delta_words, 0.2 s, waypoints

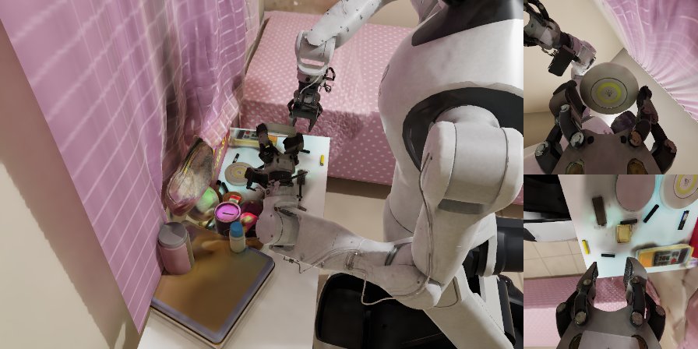R 117 819 1017, -11 95 -28, -96 -3 27, 47. L 37 674 826, -2 -48 87, -78 -53 -32, 95. Camera 936, 0 71 71, 100 1 0

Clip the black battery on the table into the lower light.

R right 15 down 78 away 18 tipaway 4 cw 5 tipright 3 close 1 L down 1 tipaway 0 close 34
